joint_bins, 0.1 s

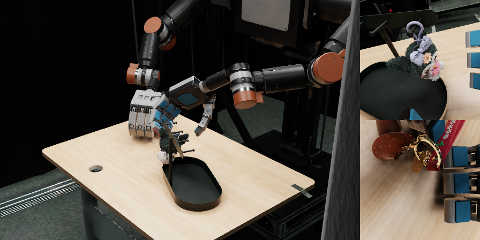R joints 138 -74 -10 44 -112 -37 -1, 474 -185 7, -1 0 -100, -99 -13 0, 10, tips -100 -72 131, -85 -90 120, -61 -106 116, -34 -120 111. L joints -137 -100 -43 41 -73 -40 -71, 521 49 127, 63 51 -59, 57 -82 -9, 86, tips -102 52 142, -126 157 144, -95 169 143, -64 180 139. Camera 1582 1262 917, -59 -69 -42, -76 65 0

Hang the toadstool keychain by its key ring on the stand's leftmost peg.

128 128 128 128 128 128 128 21 128 128 128 128 128 128 128 128 128 128 128 128 128 129 130 131 130 128 124 157 128 128 128 128 128 128 128 128 128 128 128 128
